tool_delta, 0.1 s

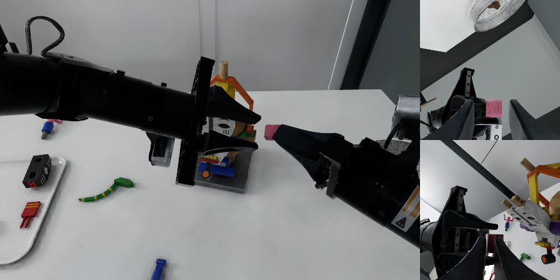R 94 226 271, -69 -3 72, 43 79 44, 6. L 45 232 290, 94 33 4, 15 -53 84, 31. Camera 470, -1 65 76, 100 1 0

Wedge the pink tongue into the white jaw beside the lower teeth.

R500500500500500500494 L499503510499500502499
